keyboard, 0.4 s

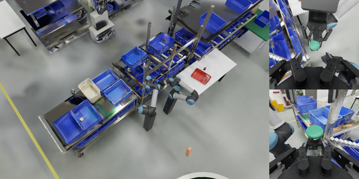R 403 2913 1539, -81 57 -15, -18 0 98, 39. L 348 2809 1526, 40 91 11, 30 -1 -95, 68. Camera 3835, 1 89 45, 100 -1 0

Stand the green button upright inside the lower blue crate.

R> x39 L> d12 r2 w3 e4 j1
